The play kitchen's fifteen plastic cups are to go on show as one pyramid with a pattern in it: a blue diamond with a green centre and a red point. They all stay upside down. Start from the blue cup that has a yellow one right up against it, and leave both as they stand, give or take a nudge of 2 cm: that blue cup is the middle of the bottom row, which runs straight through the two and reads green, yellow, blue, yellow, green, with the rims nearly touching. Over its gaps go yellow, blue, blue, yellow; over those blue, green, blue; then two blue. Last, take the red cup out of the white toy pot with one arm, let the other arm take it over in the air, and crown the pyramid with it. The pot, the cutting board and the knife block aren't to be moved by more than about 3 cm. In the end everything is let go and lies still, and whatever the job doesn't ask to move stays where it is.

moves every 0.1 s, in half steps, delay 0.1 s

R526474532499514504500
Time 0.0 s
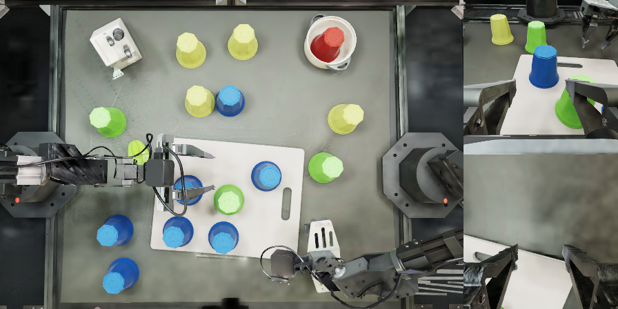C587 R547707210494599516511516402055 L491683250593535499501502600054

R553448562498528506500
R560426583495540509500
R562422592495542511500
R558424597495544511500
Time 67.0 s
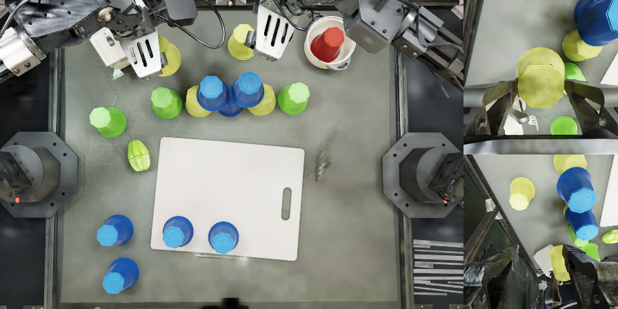C587 R509652317462592511475501403054 L463669307519598506471500596051

R493526517498494501500 L507498458500512500490
R489530509498492501500 L510502465500512500490
R495536511498494499500 L511502468501512498490
R501534513 L509502474501510498490
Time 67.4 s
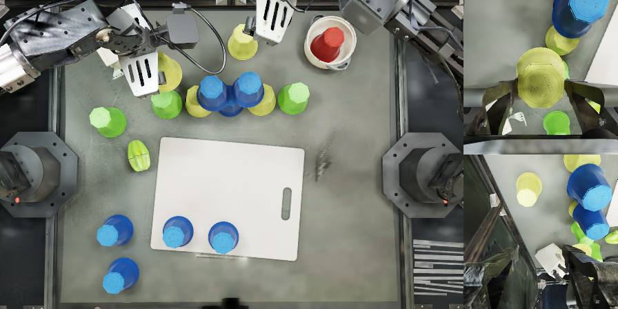C587 R507655320461591510479501402054 L464670300519598504478500597051

R500534506496498499500 L511504474501510498490
R499538504496496499500 L516506473501510498490
R501544504496496499500 L518506472501512498490
R503546505496496499500 L519510470501512498490
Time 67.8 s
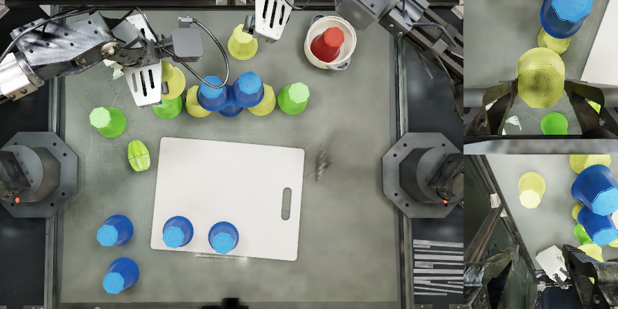C587 R507659322460591509481501402054 L466671297519598504483500598051

R503544505496496499500 L518512472499512498490
R501540502497496497500 L515512475498510499490
R501540502497496497500 L509510482498506499490
R499540502498494499500 L505506489
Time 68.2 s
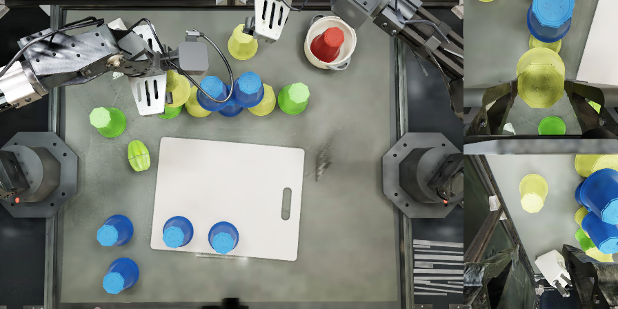C587 R507665324460591508484501401054 L468673293521598503487500599051

R503544505 L506504493
R503544505496496499500 L505502495
R501546502496496499500 L505502495
R502538501 L504504495
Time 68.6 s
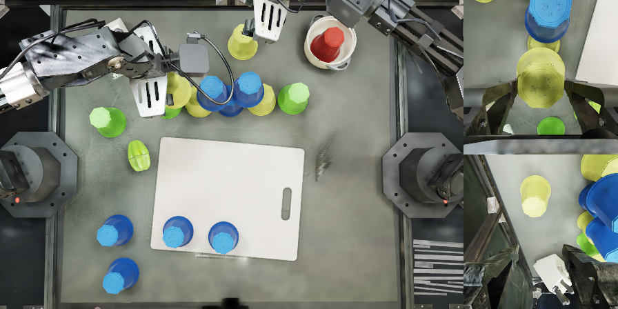C587 R507671325460591506487501401054 L468673293521598503487500599051

R502538501497496497500 L504504495
R502540501497496497500 L504502493
R504544501496496499500 L504502495
R504540501 L504502493
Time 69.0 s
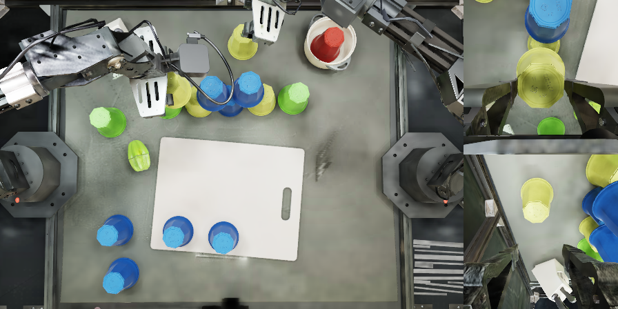C587 R506676326460591505490501401054 L468673293521598503487500599051

R504538501496496499500 L504502495
R502536499 L504502495
R503530497 L504502495
R503530497 L504504495
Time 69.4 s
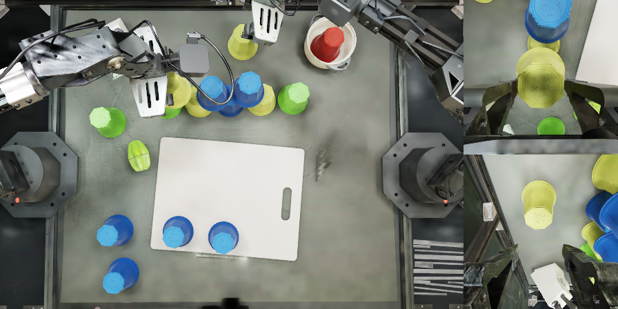C587 R506680328459591504491501400054 L468673293521598503487500599051

R503528497496498499500 L504502493
R503528497 L504502495
R504526495496498499500 L504504495
R504522495 L504502495
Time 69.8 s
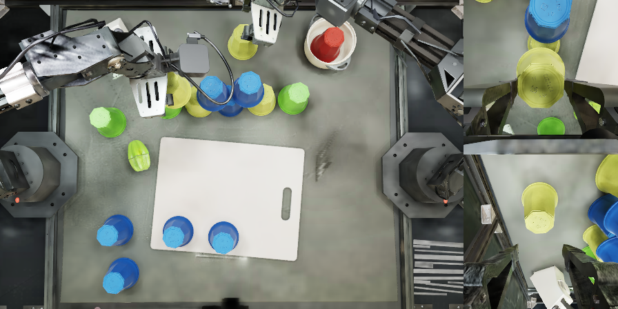C587 R506683328459591504493501400054 L468673293521598503487500599051

R504522495499498498500 L504502495
R504522495 L504502495
R504522495497498497500 L504502495
R504522495 L504502495
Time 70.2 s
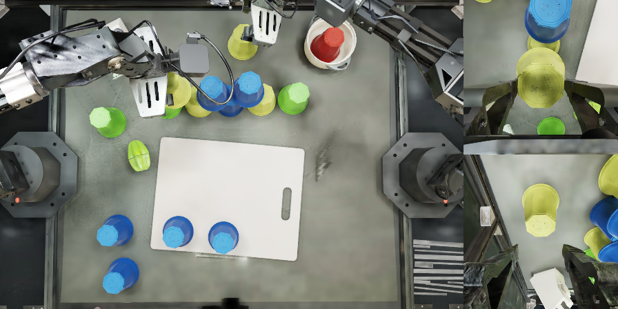C587 R506685328459591503494501400054 L468673293521598503487500599051

R503520497496498499500 L504502495
R503518497 L504504495
R503518497 L504502495
R504520495498498499500 L504502495
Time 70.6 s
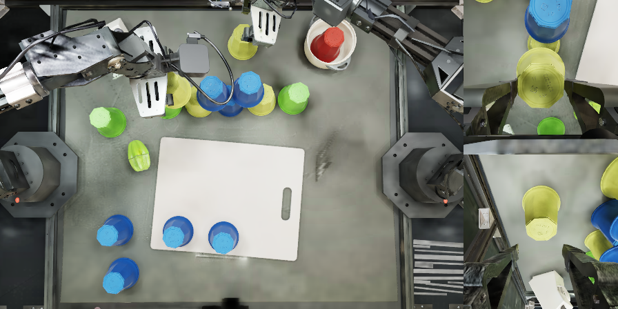C587 R506687329459591503495500400054 L468673293521598503487500599051

R504520495 L504502495
R504520495 L504502493
R504520495 L504502495
R504516495 L504502495
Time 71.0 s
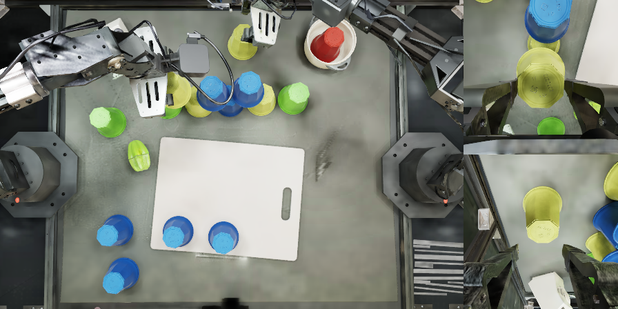C587 R506688329459591503496501400054 L468673293521598503487500599051

R504512493 L504504495
R504512493 L504502495
R504512493 L504502495
R504512493 L504502495
R505512491 L504502495
R504510493 L504502495
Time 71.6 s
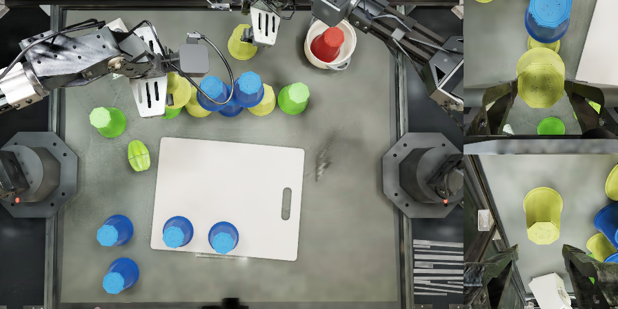C587 R506689329459591502496501400054 L468673293521598503487500599051

R502506494 L504502495
R504506495 L503502497
R504506495
R504506495
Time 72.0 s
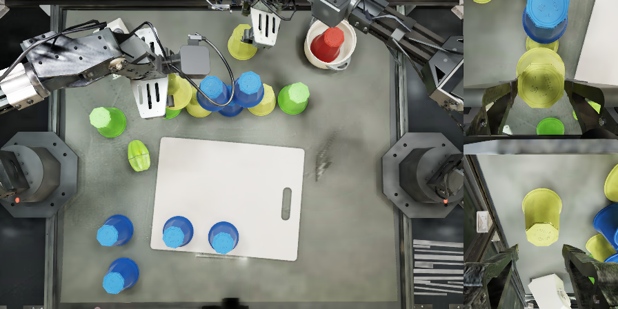C587 R507690329459591502496500400054 L468673293521598502488500599051

R504504495
R504504495
R501504496
R501506496
R501502496
R501502496
R501502496
R501502496
R501502496
R501502496
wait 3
R500510500500498500500 L502508499
R502522501500496500500 L502516501
R502530501 L502524501
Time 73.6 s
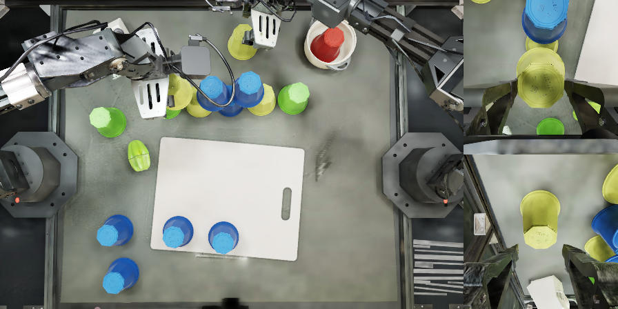C587 R507691328459591501497500400054 L469674293521598502488500599051

R503532503500496500500 L498528499
R503534503 L498530499497500503490
R503534505 L498532499
R501530502 L496530499
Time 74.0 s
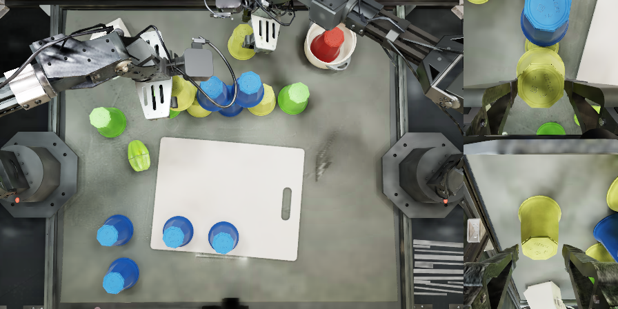C587 R507696328459591500499500400054 L470678293521598501489501599051

R500524500 L496526499
R501518502 L496520501
R499514502 L496518501
R499508502 L494512500
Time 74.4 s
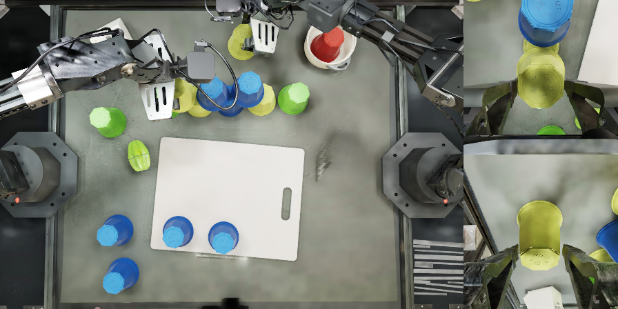C587 R507699328459591500499500400054 L470681292520598501489501599051

R501506502 L494508500
R501504502500500500482 L496506501500498500514
R501504502500500500482 L496506501500498500505
R501502502500500500485 L494506500
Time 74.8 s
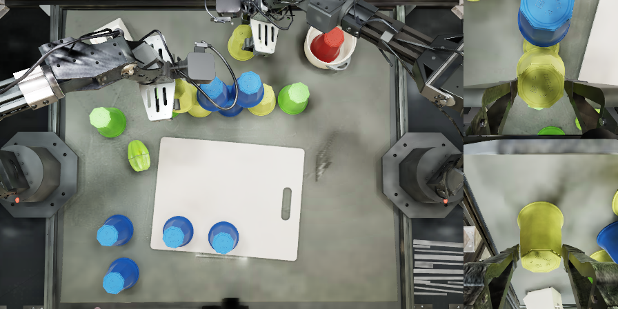C587 R507700328459591500499500400052 L470681293521598501489501599053

R501504502500500500485 L494504500
R501504502500500500485 L494504500
L494504500
R501492502 L494490500
R501480502 L494480500
R501448502 L496448501
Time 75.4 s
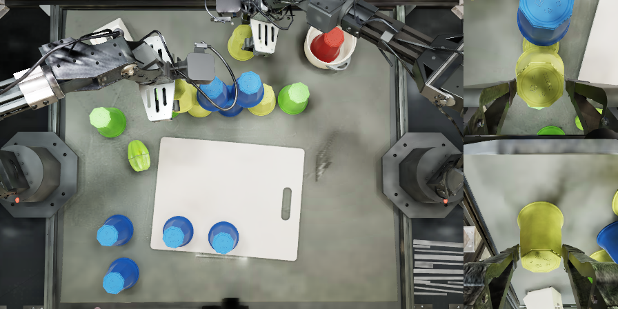C587 R507700328460591500499499400052 L469681292519598500489502599054

R499418504 L499420504
R509398505504512501490 L485408500502496494500
R520392501505522504490 L472410495503496490500
R552396483505526504490 L437414487503494488500
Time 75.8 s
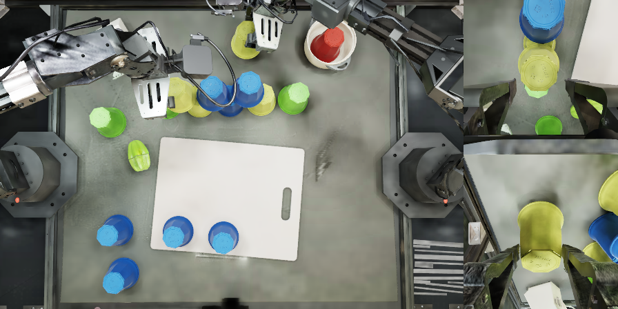C587 R510689327461592501492498400052 L467669291520598500489502599054

R578402464505526504490 L410416481504492487500
R567432467504520501490 L417452485503492490500
R541460478504512501490 L440490492502494494500
R525484484502508501490 L456514494
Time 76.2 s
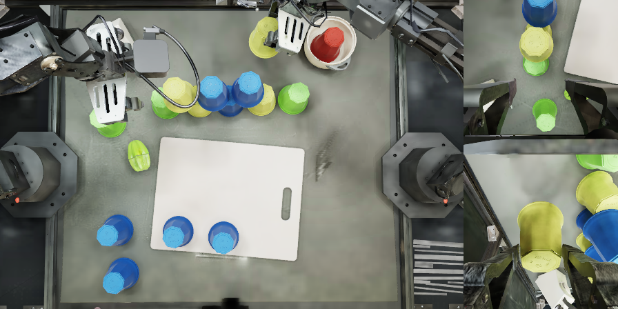C587 R520677322461592506481499402052 L455658288527596503486501599054

R520486487502508501490 L464516494501496498500
R518484486503508503490 L464516496
R517484484503506503490 L464516496501496496500
R509488488 L473514499
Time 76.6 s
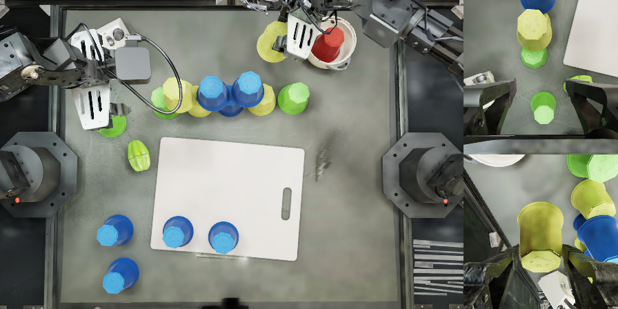C587 R524676319461592508476499403052 L450660286529596504486500599054

R508486488502504501490 L477518500
R509486484502506501490 L475524499498496499500
R510486480502506501490 L471528498499494498500
R508486477504504501490 L469528500501494498500
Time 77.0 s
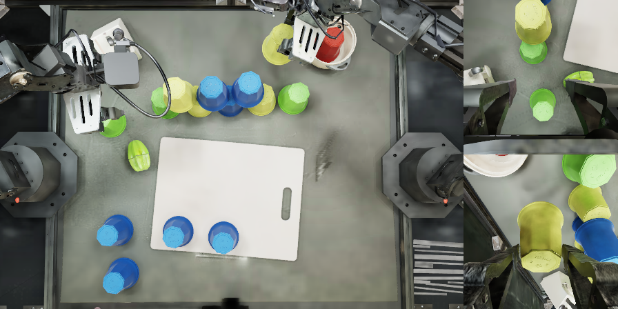C587 R526676317462592510472499404052 L446663285530595504485501599054

R507486475504504501490 L471528498
R506488477502504501490 L472528496501496498500
R505490483 L477524500
R503490480502504501490 L479524500501496498500
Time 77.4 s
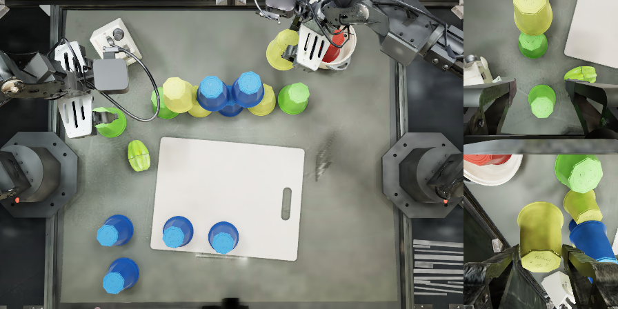C587 R528674314462592511470499405052 L442666284532595505484500599054

R504492476 L477528500
R501490473504504501490 L473532499499496498500
R501490473502504501490 L473534499
R501490473502504501490 L473532499499494498500
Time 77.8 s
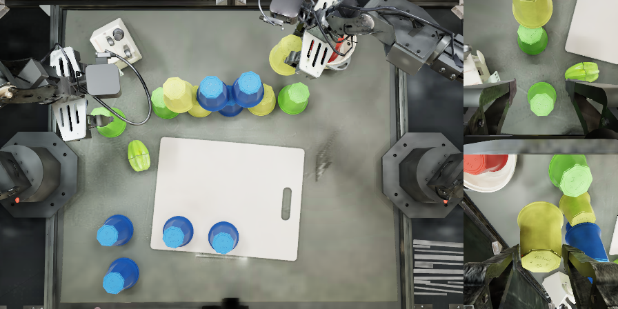C587 R530674311463592513466499406052 L439670284534594506483500599054

R503492474502504501490 L474534497
R501494480 L482526499
R500494479502502501490 L480528499500496500500
R500494479502504501490 L478532498501496498500
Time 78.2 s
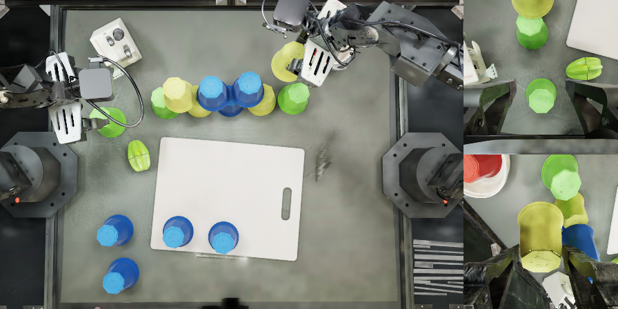C587 R531673307463592514464499407052 L436673283535593506483500598054

R499494475502506501490 L476536497
R499492473 L476536497499494498500
R499494475502504501490 L478534498
R498496477 L478534498
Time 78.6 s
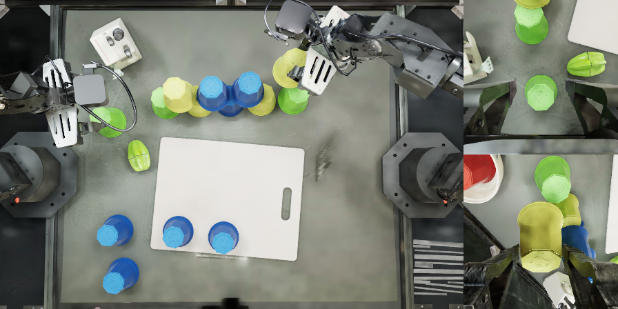C587 R531672303464592515460499408051 L433678282537593508482499598054

R497496481502504501490 L480530497
R497496481 L484528498498496499500
R497496482502502501490 L484526498
R496496484 L484526500
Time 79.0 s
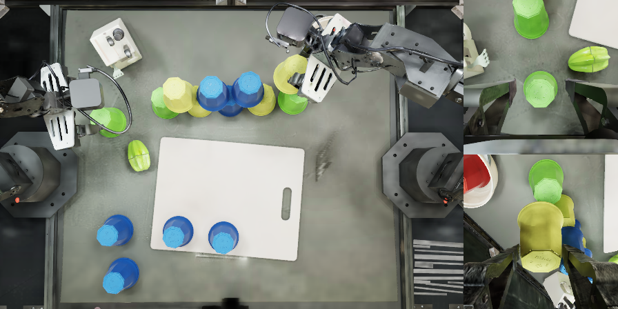C587 R532672300464592516458499409051 L430681281538592508481499598054

R495498486502502501490 L485524500498496499500
R495498488 L486524498
R495498486 L488522499
R495496488502502501490 L488522499
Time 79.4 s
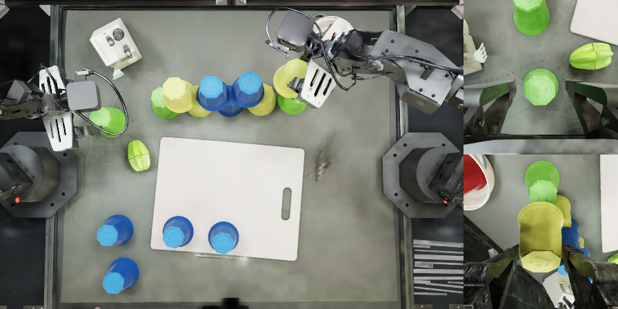C587 R531672298464592516456499410051 L429683281539592508481499598054

R495496488 L488520499
R497498489 L488518499498496499500
R497498489 L488520499
R496498491502502501490 L487520501
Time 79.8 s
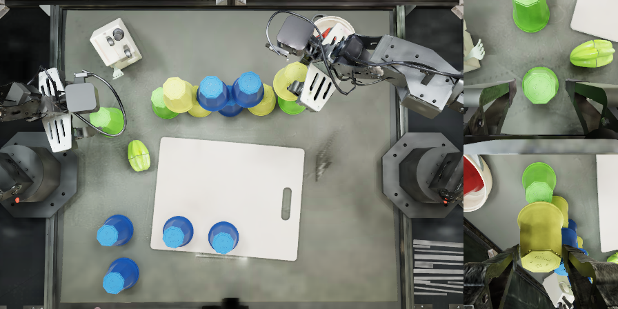C587 R531672297464592517455499411051 L428685281540591509481499598054

R494498490 L488520499
R495498488 L488520499
R496498491 L488520499
R494498490502500501490 L488520499
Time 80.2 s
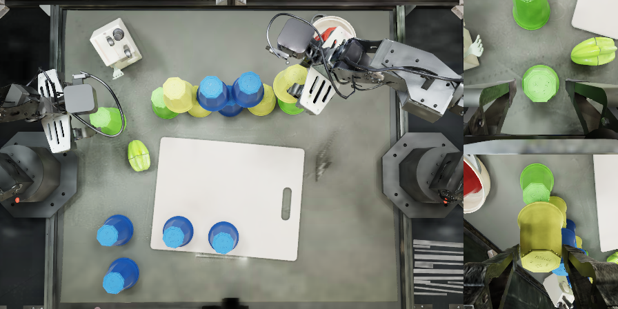C587 R531672295464592517454499411051 L427687281540591509481499598054

R496498491 L488520499
R496498491502502501490 L490518497498496499500
R496498493 L490516497
R495500495 L492514498
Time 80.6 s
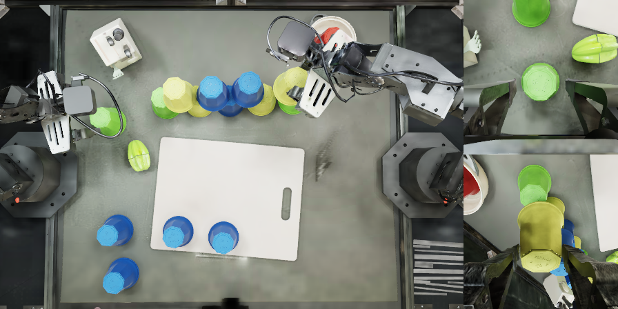C587 R531671294464592518453499412051 L426688280541591509480499598054

R495500496 L494512500
R496498499 L494512500497496503500
R497498497 L494512500497496503500
R497498497 L494512498497496503500
R496500499 L494512498497496503500
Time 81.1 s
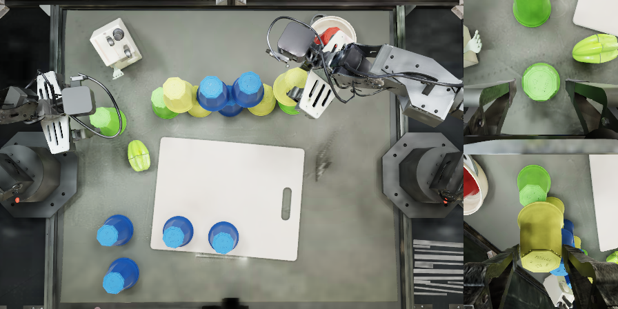C587 R531671294464592518453499412051 L426688281541591510480499598054

R497500497 L494512498
R497500497 L494512498
R494498498 L495512496
R494498498 L495512496
R494498498 L494512498
R494498498 L494512498
R495498496 L495512496
R496498499 L495512496
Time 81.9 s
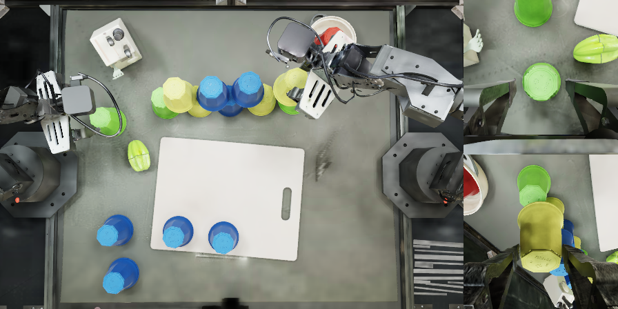C587 R531671294464592518453499412051 L426688281541591510479498598054

R496498499 L494512498
L494512498
L494512498
L495512496
L495512496
L494508498
L494508498
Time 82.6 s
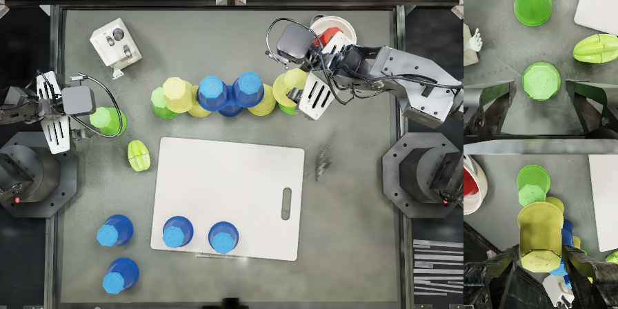C587 R531671294464592518453499412051 L426688281541591510479499598054

L496508499
L495508496
L494508498
R495510503 L495520496
R495520503 L493532496
R496520501 L493530496
R498530499 L494530498498500501500
R499538498 L494536498
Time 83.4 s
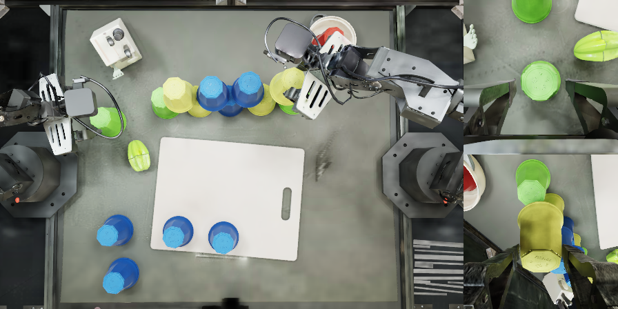C587 R529672294462591519453499412051 L426692280541591510480499598054

R501532498 L494530500
R501532498497498497490 L494530498
R501536498 L494534498
R502532499 L494530498
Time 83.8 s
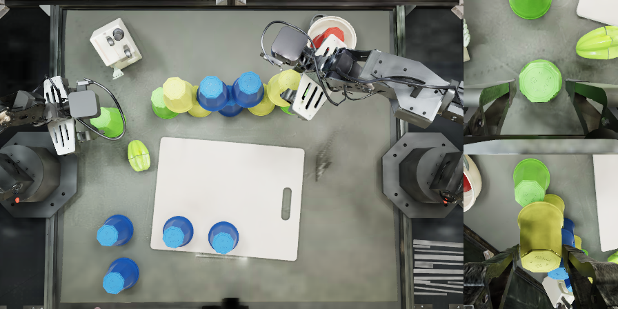C587 R528676294462591519453499412051 L425696280541591509480499598054

R502528499 L494526498
R504530501 L494522498
R506528500 L494522498
R508526500 L492520498
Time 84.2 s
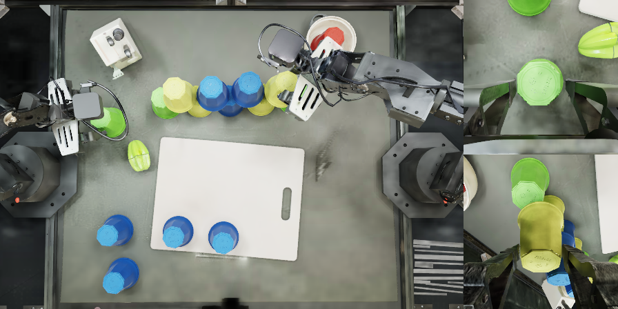C587 R528679295462591519453499412051 L426699280541591509480499598054

R508520500 L494514498
R507516498 L494510498
R507516498499500498514 L494508498497498503483
R507516498 L492508498497498503483
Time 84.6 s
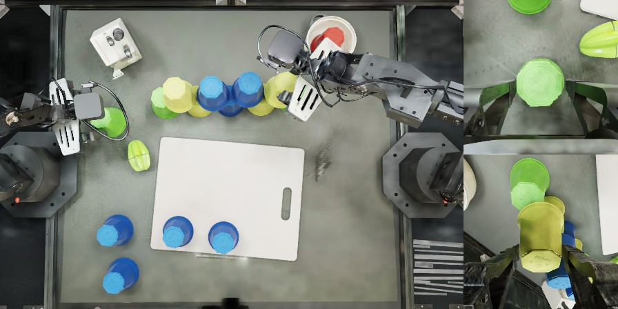C587 R527680295462591519453499412052 L426700280541591509480499598050

R507514498 L494508498498498501487
R508512500 L494508498498500501487
R508512500 L494508498497498503487
R506510500 L492508498
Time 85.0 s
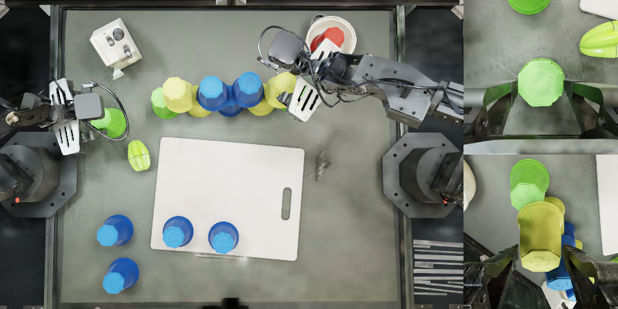C587 R528680294462591519453499412054 L426700280541591509481499598050

R505498497 L492496498
R504486499 L494484498
R504454501 L497454497
R499422504 L499428502
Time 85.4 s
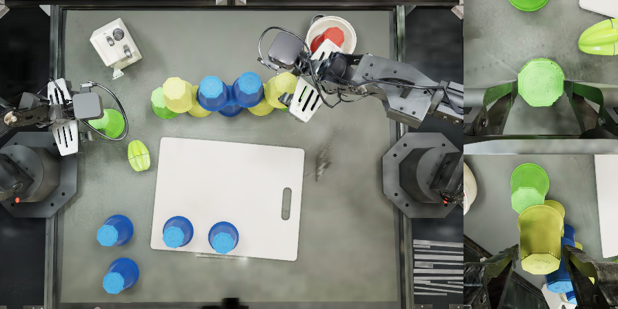C587 R529679294464592517453499412054 L425697280539592508479500598050

R492410490500496500500 L518410497
R488412474499494498500 L537404494500496500490
R475416439499492496500 L564402486
R464416413499492496500 L583402485502498501490
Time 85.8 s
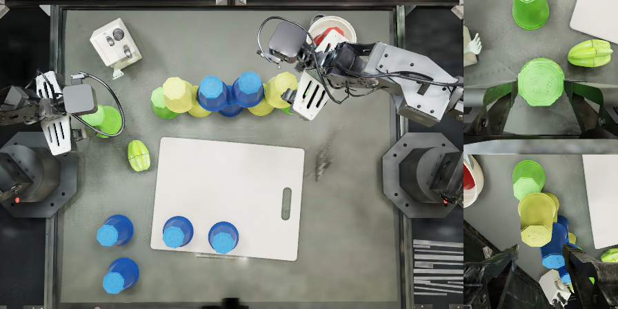C587 R527665290466593516455499411054 L430680279540591509476501597050

R458418395501488496500 L592404488502498501490
R459418393501488496500 L595404493502496501490
R458422395499490496500 L595402501
R458426397500492494500 L594402505502496501490
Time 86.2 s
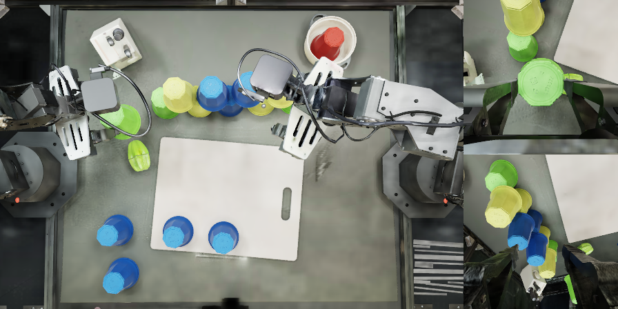C587 R519650270467594513460498408054 L447663276540591510474501597050

R467454425500494494500 L569432506
R478484450 L542464505
R485502471501498498500 L527482507502496501490
R488506476 L525486507
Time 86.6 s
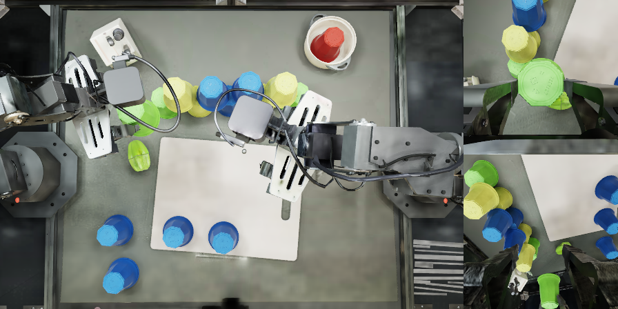C587 R515646259469595511463499407054 L456655277540591510473501596050

R485506471501496498500 L523486506
R484504469 L523486506
R489502480 L517490505
R491506481 L517490505
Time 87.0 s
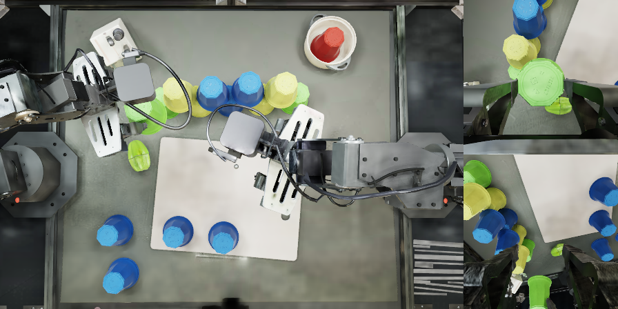C587 R513647254470595510465499406054 L460653278539591511472501596050

R489510480501498498500 L519488505500496500490
R488512474 L523488506
R487514472 L523488506
R485512471501496498500 L523488506
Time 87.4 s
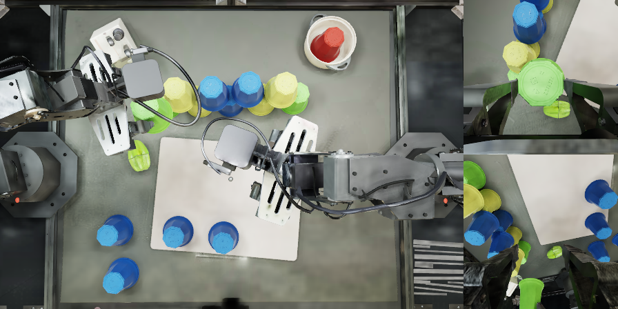C587 R512649250471595510465499406054 L463652278539592511471501596050

R485514473 L523488506
R490508483 L517490505
R491510481 L517488507
R489512480502498501500 L519488507
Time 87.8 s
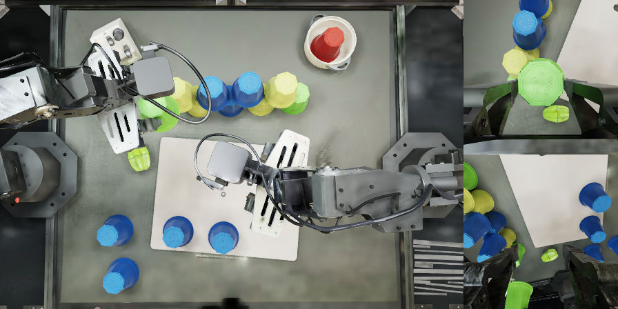C587 R510651246472595509467499406054 L466651279539592511471501596050

R488516476 L523488508502496499490
R488518474501496498500 L523488508
R488520476 L523488508
R488522474 L525486509
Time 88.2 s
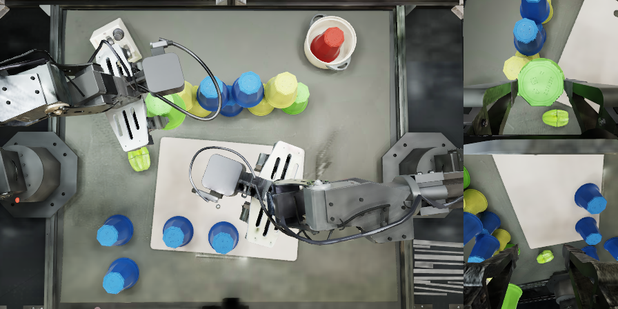C587 R508654242472596509468499405054 L470650280538592511470501596050

R490512483 L517490507
R492514483501496498500 L517490507
R493518481 L519490507
R490520476 L523490508501496498490
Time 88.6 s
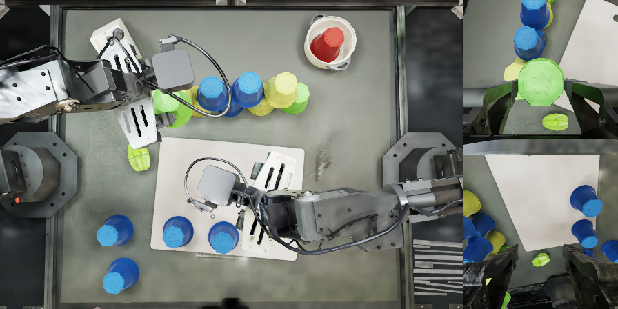C587 R506657238473596508469500405054 L473650281538592511470500595050

R490520475501498498500 L523490508
R490520476 L524488511
R490522476501496498500 L524488511
R492514485 L517488507
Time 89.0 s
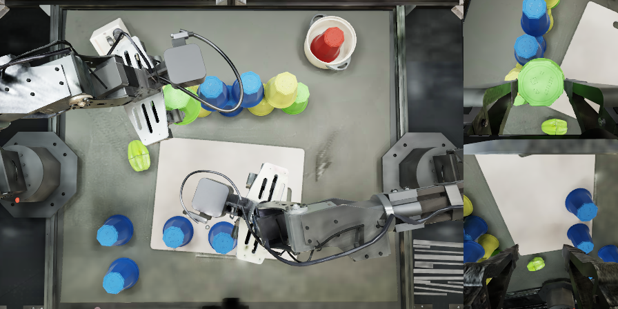C587 R505661234474596508471500404054 L477649282538592512469501595050

R492512483 L514490508
R490516483 L518492511
R489520478501498498500 L522492512
R490522476 L522492512502496499490
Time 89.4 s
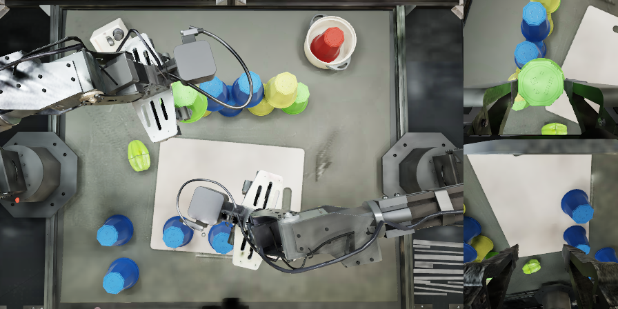C587 R504665231475597507472500404054 L480649283538592512469501595050

R488520476500496500500 L521492514
R488518476 L522490512
R492510483500496500500 L516490511
R492514483 L516492511
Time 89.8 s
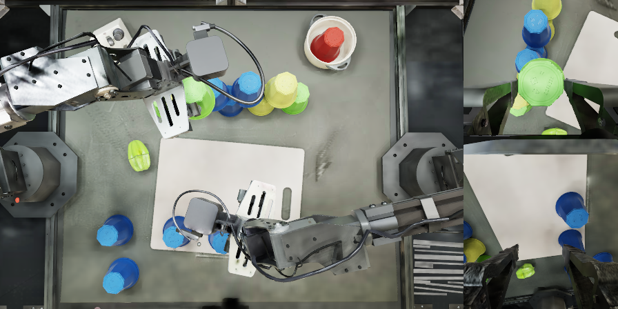C587 R502668227476597507473500404054 L484649284538592512468500595050

R490516483 L517494513
R490518476500498500500 L519494515
R490518476501496498500 L520492516
R488516476 L520494516501496498490
